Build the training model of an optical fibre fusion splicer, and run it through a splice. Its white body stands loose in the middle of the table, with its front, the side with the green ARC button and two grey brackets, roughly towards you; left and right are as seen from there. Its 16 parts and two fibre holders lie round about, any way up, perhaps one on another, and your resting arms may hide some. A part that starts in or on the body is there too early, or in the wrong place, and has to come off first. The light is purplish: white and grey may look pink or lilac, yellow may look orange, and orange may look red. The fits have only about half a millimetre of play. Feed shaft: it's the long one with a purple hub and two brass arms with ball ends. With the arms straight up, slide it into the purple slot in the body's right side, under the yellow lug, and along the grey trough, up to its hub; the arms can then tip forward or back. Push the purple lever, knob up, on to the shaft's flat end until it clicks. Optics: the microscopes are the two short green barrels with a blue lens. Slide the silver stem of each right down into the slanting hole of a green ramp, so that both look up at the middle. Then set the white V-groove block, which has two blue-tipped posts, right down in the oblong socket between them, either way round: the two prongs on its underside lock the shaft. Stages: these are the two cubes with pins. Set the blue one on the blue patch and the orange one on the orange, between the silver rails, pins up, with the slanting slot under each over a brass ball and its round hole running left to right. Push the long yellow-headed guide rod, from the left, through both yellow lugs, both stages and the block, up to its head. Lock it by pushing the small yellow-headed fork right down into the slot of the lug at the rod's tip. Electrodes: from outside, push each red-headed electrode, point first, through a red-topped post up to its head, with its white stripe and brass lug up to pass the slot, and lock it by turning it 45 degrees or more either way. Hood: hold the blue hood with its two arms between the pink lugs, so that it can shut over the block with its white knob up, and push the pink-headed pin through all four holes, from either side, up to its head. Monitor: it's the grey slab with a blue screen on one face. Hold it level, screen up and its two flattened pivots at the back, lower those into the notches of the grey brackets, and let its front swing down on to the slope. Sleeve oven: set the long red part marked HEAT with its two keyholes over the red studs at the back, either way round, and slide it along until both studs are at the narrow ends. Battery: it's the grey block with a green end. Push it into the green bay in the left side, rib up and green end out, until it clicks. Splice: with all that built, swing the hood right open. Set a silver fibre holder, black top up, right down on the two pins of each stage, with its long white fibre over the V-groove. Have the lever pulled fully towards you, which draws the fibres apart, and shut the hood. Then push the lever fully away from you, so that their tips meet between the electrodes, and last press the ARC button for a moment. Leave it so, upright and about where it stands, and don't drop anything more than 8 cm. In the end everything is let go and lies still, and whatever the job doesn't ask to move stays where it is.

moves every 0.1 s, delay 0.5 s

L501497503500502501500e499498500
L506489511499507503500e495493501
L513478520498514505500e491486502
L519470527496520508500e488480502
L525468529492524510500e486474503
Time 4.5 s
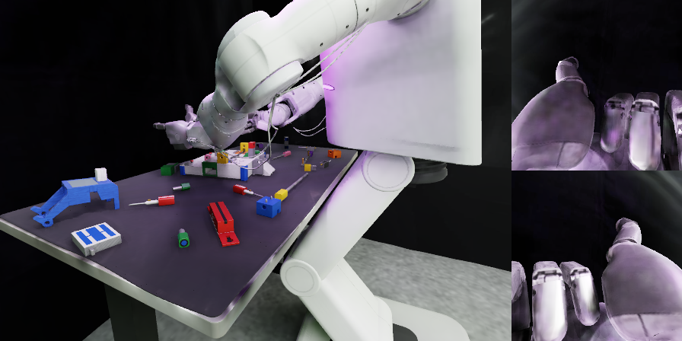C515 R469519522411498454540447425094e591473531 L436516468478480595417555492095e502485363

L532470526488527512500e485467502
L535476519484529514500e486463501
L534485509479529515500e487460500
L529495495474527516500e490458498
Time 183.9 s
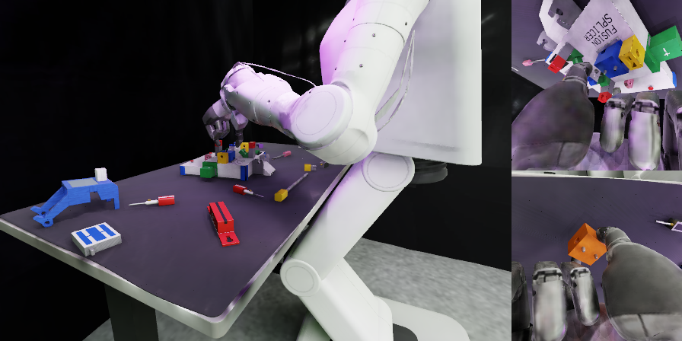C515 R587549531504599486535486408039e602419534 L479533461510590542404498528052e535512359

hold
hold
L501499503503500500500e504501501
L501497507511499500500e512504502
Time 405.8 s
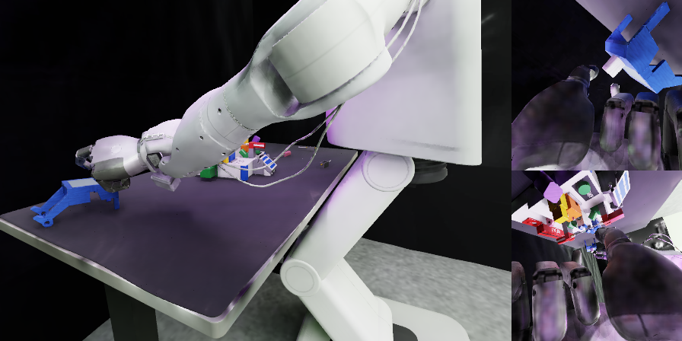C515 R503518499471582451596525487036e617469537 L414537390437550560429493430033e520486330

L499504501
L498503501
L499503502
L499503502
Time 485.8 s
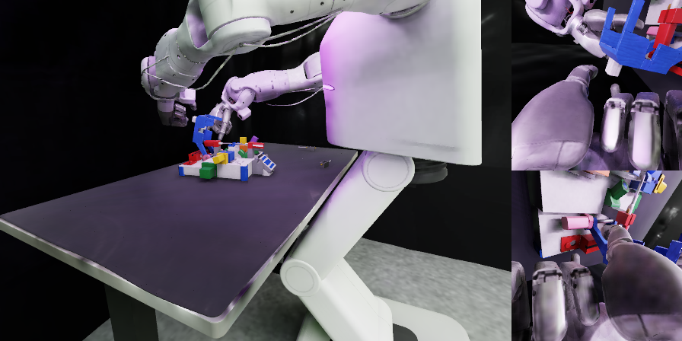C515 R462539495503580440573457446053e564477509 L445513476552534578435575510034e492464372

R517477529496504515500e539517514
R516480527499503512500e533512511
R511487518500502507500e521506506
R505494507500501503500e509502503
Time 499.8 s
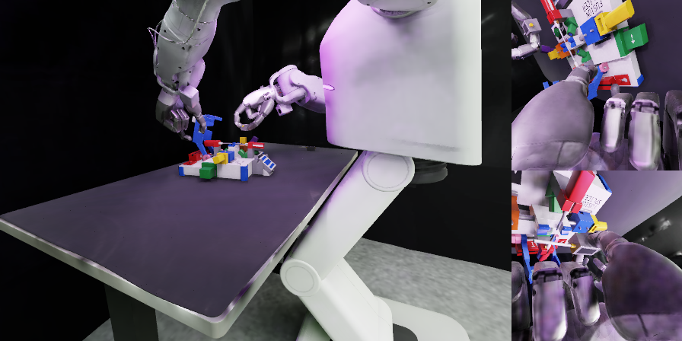C515 R491523466472585457588505452016e604513492 L455527446547583530412546511035e492445358

R472518472503489497490e460482520
R472520482505490497490e460478521
R477519493506493497490e466478518
R486511501504497498490e480485511
R495504502e492494504
hold
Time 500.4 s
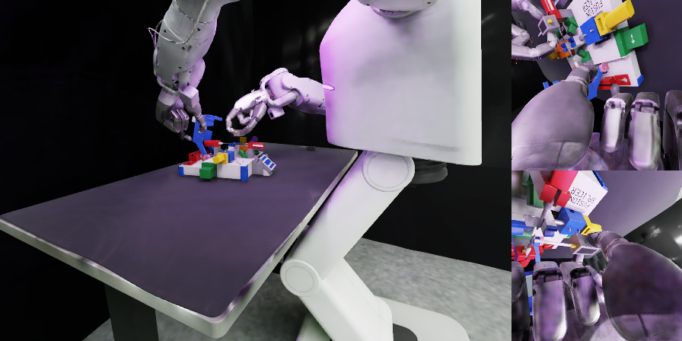C515 R483529456480587455593503464016e595509496 L455527446547583530412546511035e492445358

hold
hold
hold
R499502500
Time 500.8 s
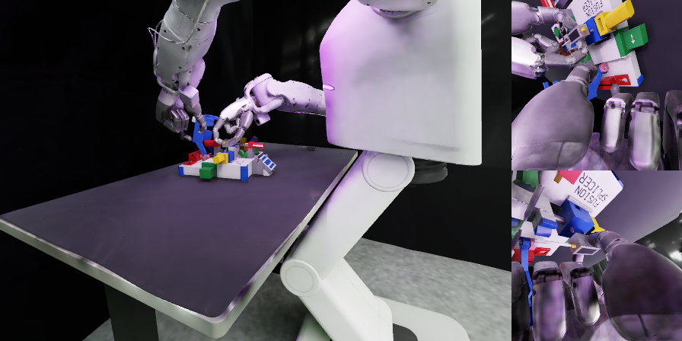C515 R476535454486590459595501470016e584502502 L455527446547583530412546511035e492445358

R499503500
R499503500501500501490
R500503500
R500503500
R500503500
R499503500500501501490
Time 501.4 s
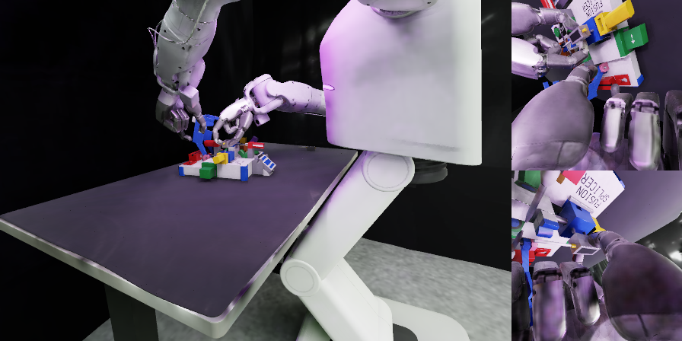C515 R476536454486590459595501470016e584502502 L455527446547583530412546511035e492445358

R499502500
hold
hold
hold
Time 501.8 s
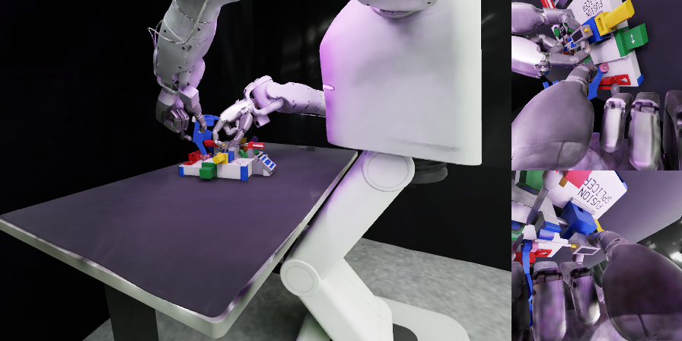C515 R476537454485590459595502470016e584502502 L455527446547583530412546511035e492445358

hold
hold
R501502500
R501503500
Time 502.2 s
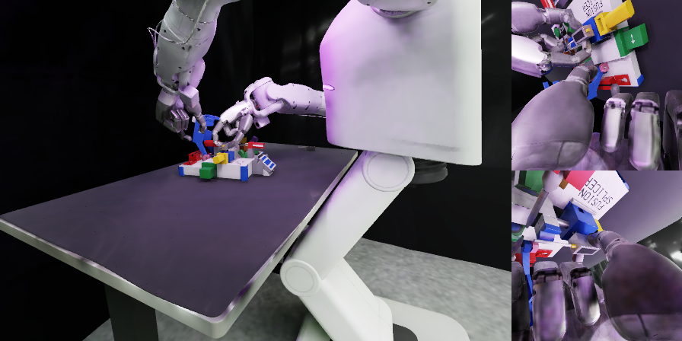C515 R476537454484590459595503469016e585503501 L455527446547583530412546511035e492445358

R500503500
R500503500
R500503500e498497504
R500502500e498496504
R500502501
R500503500
R500502500
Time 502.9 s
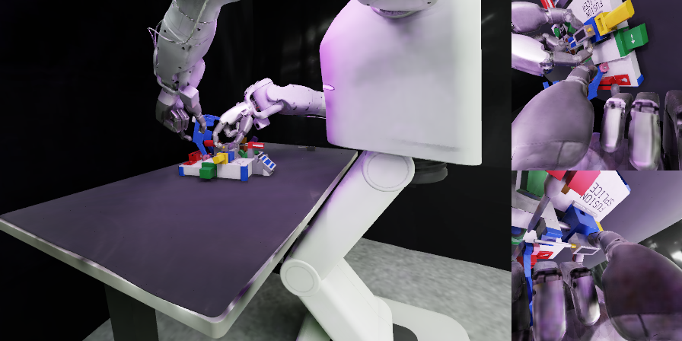C515 R476538454484590459595503469016e585503502 L455527446547583530412546511035e492445358

hold
hold
hold
hold
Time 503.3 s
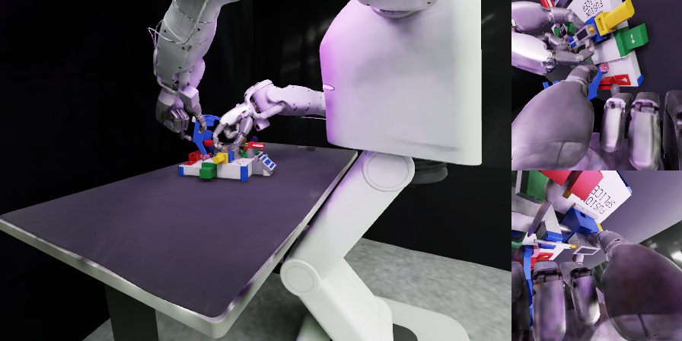C515 R476539454484590459595503469016e585502502 L455527446547583530412546511035e492445358

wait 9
R500501501500499499521
R500501501500499499521
R500501500500500500514
hold
hold
hold
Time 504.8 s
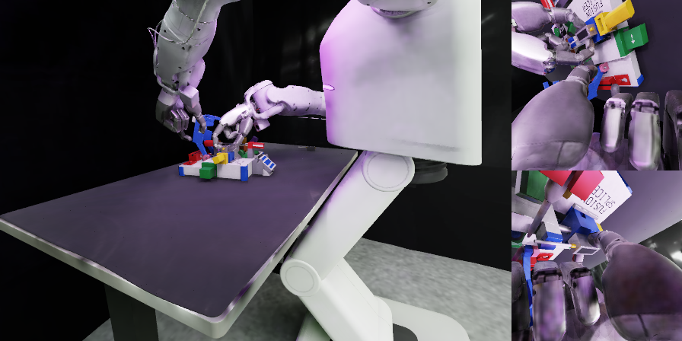C515 R476539454484590459595503470018e585502502 L455527446547583530412546511035e492445358

hold
R501495501
R502490502
R501486504
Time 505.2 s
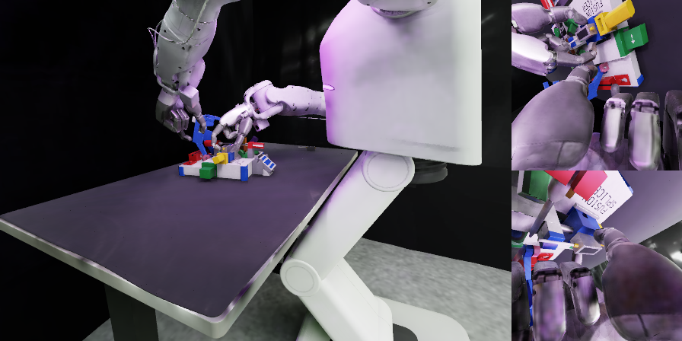C515 R476539454484590459595503470032e584502503 L455527446547583530412546511035e492445358

R500485504
R500486504
R500489503
R499494502
R499498502
hold
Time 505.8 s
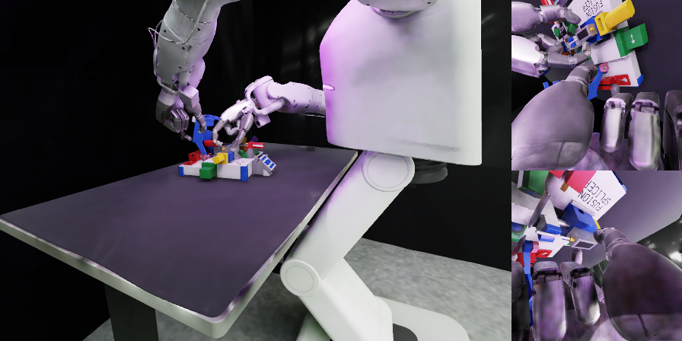C515 R477535455485590459595502470032e585501504 L455527446547583530412546511035e492445358

hold
hold
hold
R500497500501499500500e498497504
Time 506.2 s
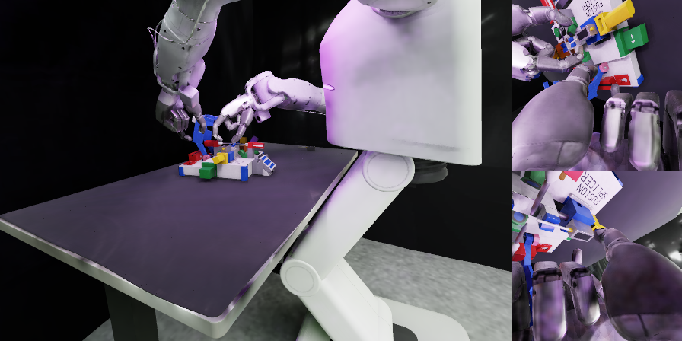C515 R477532455485590459595502470032e585501504 L455527446547583530412546511035e492445358

R503492502502496500500e496488514
R507487506504494499500e494477526
R512485513506492498500e494465536
R518486522507492496500e497456541
R524489532507495493500e502449541
R528490541507498491500e509445539
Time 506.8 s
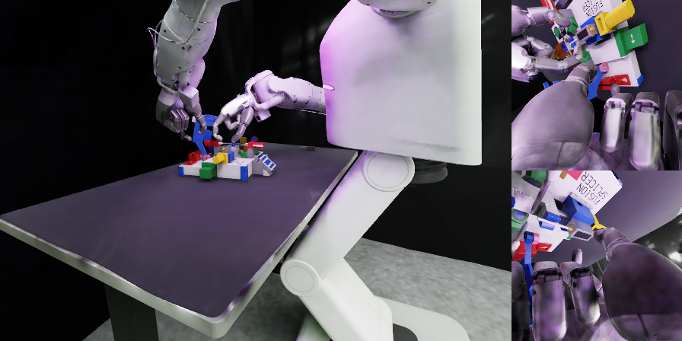C515 R478531456486590460596502473032e584497508 L455527446547583530412546511035e492445358

R530490547505502490500e515446533
R530490547503505490500e519450527
R527490542501507491500e520459520
R521491532500507493500e518470513
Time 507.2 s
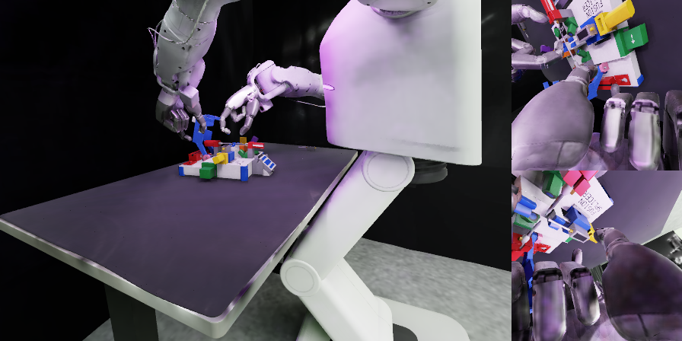C515 R486526463497594467599497484032e584481523 L455527446547583530412546511035e492445358

R512495519500504496500e511483507
R504498508e504494502
hold
hold
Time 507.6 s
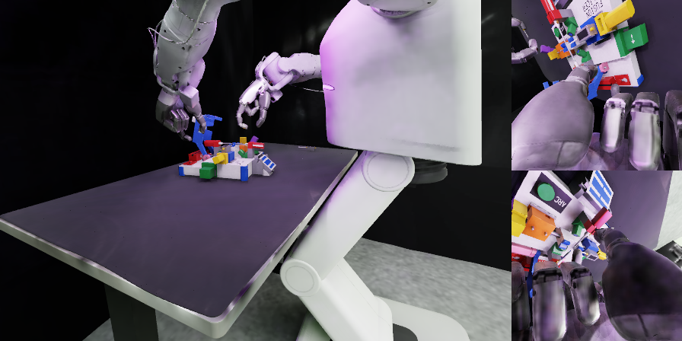C515 R499522481511595470596482478032e589462534 L455527446547583530412546511035e492445358

hold
hold
R501500500e501498500
R504502503499502498500e502494501
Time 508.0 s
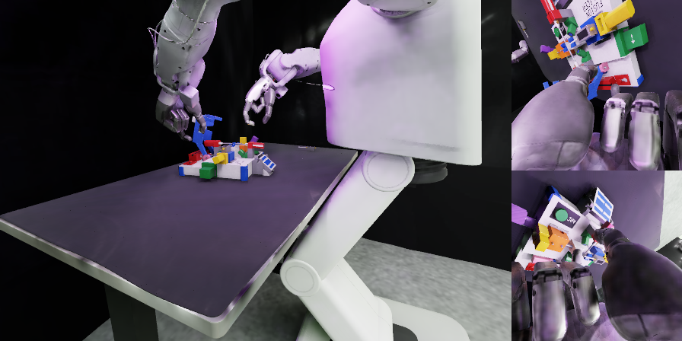C515 R502521486513594470594479475032e593455537 L455527446547583530412546511035e492445358

R508504507498505496500e503489502
R511506512497508495500e506484503
R514507517496511494500e508481504
R517507523496514493500e510477504
R519506528496517492500e512475503
R519505533495520492500e514475502
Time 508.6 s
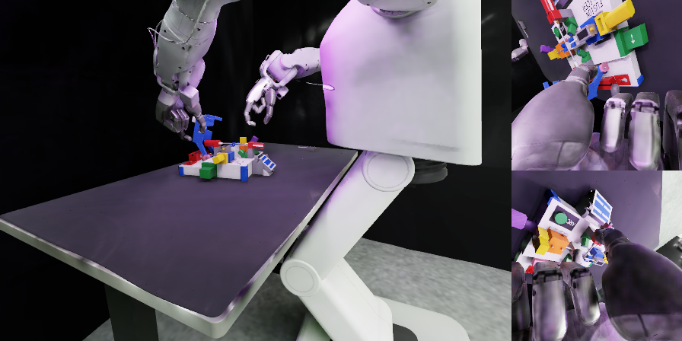C515 R505522487515593468593475472032e594453538 L455527446547583530412546511035e492445358

R520504538494524493500e517476502
R521502540495526494500e519477501
R522502541495527494500e520478500
R522501541495528495500e520481499
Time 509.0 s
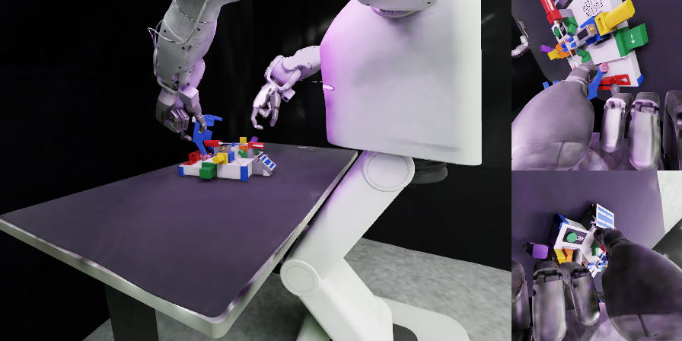C515 R512526496518589458582463456032e598444539 L455527446547583530412546511035e492445358

R522501540495528496500e520484498
R521500536495526496500e519487498
R519500531496523497500e516490498
R516500525497519498500e514493498
